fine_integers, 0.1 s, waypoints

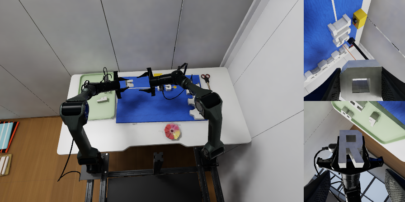R 403 47 219, 17 91 -39, -78 -11 -61, 69. L 438 128 175, 42 -78 -46, 79 6 61, 42. Camera -169 14 1057, 47 -3 -88, -6 -100 0
40321,4725,21869,-17330,9847,4333,6901,43754,12764,17536,16370,12485,-2009,4178

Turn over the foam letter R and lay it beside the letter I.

40850,5243,22244,-16970,9826,4410,6968,43777,12682,17288,16344,12485,-1997,2090
